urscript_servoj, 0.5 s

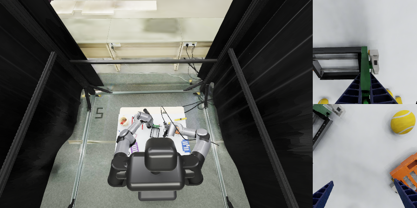R joints -56 -46 79 -97 -51 65 -47, 317 -157 68, 13 3 -99, 49 -87 4, 103. L joints -57 14 -44 -42 62 68 -15, 405 22 67, -6 -25 -97, 98 -20 -1, 13. Camera 40 -1 1440, 42 -1 -91, -2 -100 1
servoj([-0.9731, -0.7950, 1.3819, -1.6847, -0.8909, 1.1342, -0.8171]) # right
rq_move(0) # right
servoj([-1.0013, 0.2447, -0.7682, -0.7269, 1.0877, 1.1806, -0.2687]) # left
rq_move(222) # left

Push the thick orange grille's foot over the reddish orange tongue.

servoj([-1.0158, -0.9094, 1.4065, -1.6214, -1.0564, 1.0525, -1.2119]) # right
rq_move(255) # left
